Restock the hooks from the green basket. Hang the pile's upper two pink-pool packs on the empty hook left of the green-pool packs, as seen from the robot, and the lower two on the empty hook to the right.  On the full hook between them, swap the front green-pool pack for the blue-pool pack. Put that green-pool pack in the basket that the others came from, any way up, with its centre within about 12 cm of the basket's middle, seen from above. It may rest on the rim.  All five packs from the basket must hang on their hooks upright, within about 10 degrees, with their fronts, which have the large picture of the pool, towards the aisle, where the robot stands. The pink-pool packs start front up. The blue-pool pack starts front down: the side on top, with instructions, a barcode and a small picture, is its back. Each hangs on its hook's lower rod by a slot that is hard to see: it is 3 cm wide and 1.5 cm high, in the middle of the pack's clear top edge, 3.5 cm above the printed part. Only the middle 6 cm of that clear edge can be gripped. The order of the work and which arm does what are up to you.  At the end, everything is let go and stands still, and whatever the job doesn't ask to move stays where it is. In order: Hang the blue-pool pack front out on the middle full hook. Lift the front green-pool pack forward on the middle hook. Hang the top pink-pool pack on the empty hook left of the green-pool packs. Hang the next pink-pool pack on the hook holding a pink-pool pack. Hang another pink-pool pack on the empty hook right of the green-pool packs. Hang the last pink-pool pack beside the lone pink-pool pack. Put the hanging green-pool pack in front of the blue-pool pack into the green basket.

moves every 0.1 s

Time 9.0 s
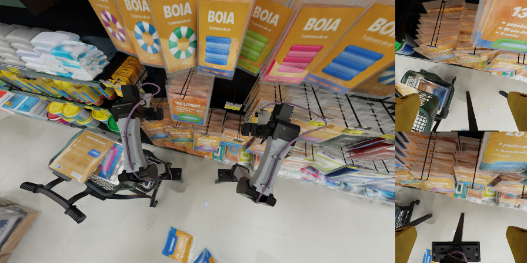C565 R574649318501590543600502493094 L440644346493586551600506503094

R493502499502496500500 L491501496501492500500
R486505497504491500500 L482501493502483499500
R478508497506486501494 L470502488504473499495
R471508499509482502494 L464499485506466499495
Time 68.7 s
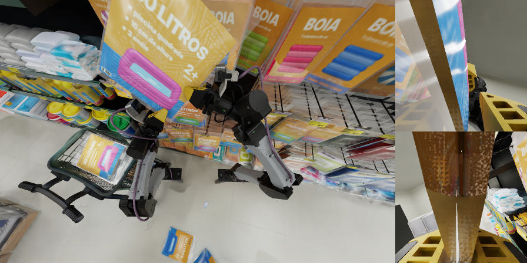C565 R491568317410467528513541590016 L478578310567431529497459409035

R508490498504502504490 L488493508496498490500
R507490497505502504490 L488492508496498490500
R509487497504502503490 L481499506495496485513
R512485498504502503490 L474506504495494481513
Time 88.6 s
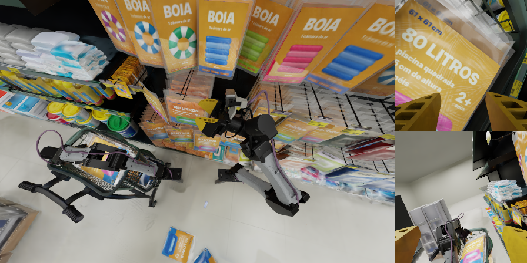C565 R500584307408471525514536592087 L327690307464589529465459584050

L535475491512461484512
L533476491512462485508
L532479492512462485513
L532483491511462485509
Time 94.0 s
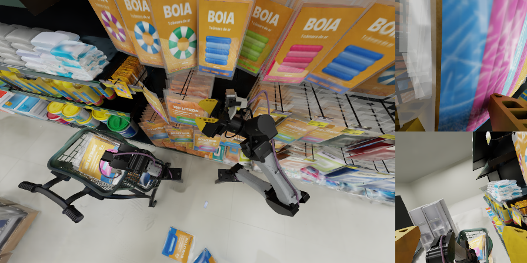C565 R500584307408471525514536592087 L359714305445578530418443495049

L513485505502495504482
L509480505502493507482
L505478505502492510482
L501478505502491513482
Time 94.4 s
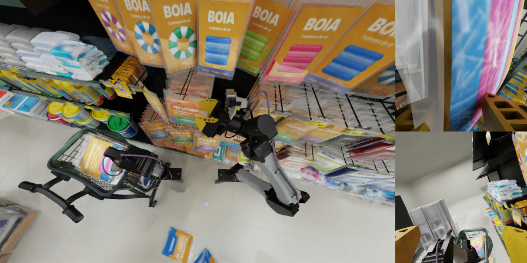C565 R500584307408471525514536592087 L360707308435570528425434491035

L498477503502490516482
L493469502501490516482
L490461501500491516482
L488453499498491515482
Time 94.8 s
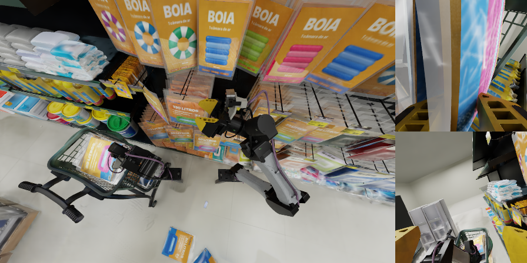C565 R500584307408471525514536592087 L360701310425562524434426486026

L487447498498491515483
L488441498498491515485
L490438497498491515486
L495432495499491517487
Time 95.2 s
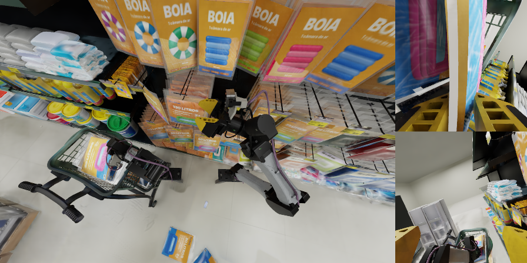C565 R500584307408471525514536592087 L359690311419556518441420485019

L498426492501490520487
L500421490504489524488
L499415488506488529492
L497413487508487534493
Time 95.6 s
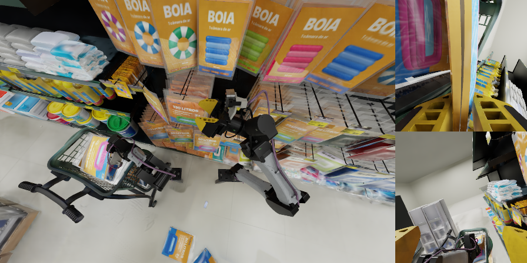C565 R500584307408471525514536592087 L363682311415551515447416485016

L495409486509486539493
L494408484510485541490
L492399482512484545490
L491392482514484546490
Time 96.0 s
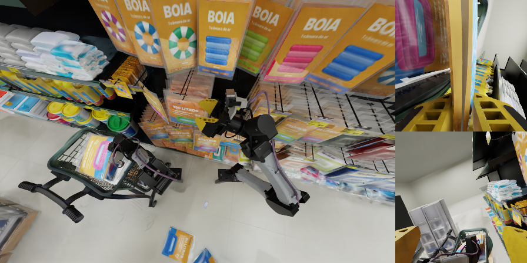C565 R500584307408471525514536592087 L365679311410541512458410487016

L493390481516484546490
L494398482516485540490
L496408481516487535490
L497418481515488530490
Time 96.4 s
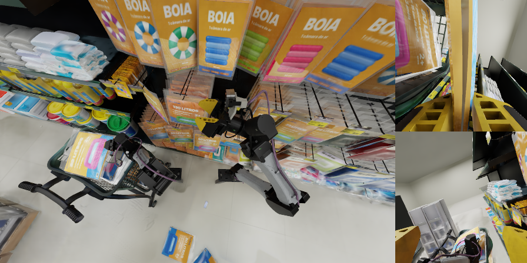C565 R500584307408471525514536592087 L364671310404527509472405484015

L498424482514489527490
L498427483514490525490
L499428484514491525490
L498430486514492524490
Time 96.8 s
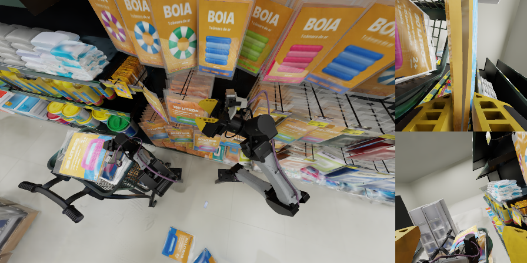C565 R500584307408471525514536592087 L365666308403522506477404483015

L498437489514493522490
L498448494513496519490
L498459498512498515490
L499469501510500512490
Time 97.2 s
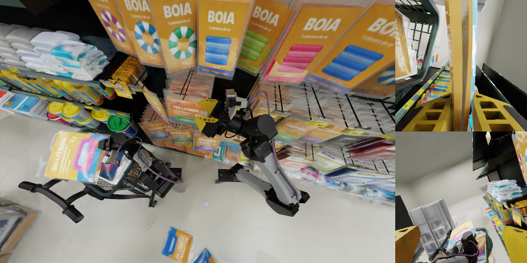C565 R500584307408471525514536592087 L364657306401511501489403477015

L500477502508502509490
L500483503506502507490
L500489503504502505490
L500493502503502503490
